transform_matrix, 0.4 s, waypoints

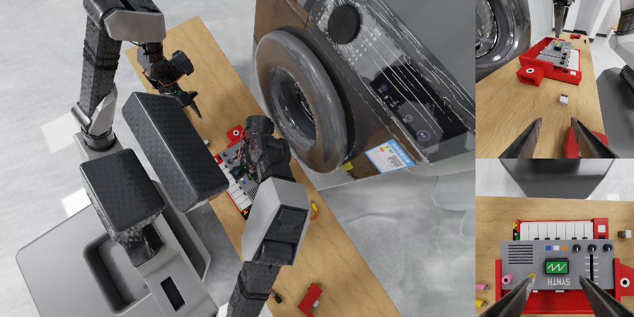R 297 -18 453, -1 0 -100, 0 100 0, 55. L 239 243 412, 11 -67 -73, -96 -25 8, 33. Camera 186 -105 1167, 13 19 -97, 83 -56 0
right matrix: -1.000 0.001 -0.006 0.297 0.001 1.000 0.005 -0.018 0.006 0.005 -1.000 0.453; gripper: 0.055
left matrix: 0.237 -0.965 0.114 0.239 -0.697 -0.251 -0.671 0.243 0.676 0.079 -0.732 0.412; gripper: 0.033

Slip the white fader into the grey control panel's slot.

right matrix: -1.000 0.000 -0.006 0.298 0.000 1.000 0.005 -0.018 0.006 0.005 -1.000 0.453
left matrix: 0.005 -1.000 0.013 0.229 -0.640 -0.013 -0.768 0.204 0.768 -0.005 -0.640 0.370; gripper: 0.034
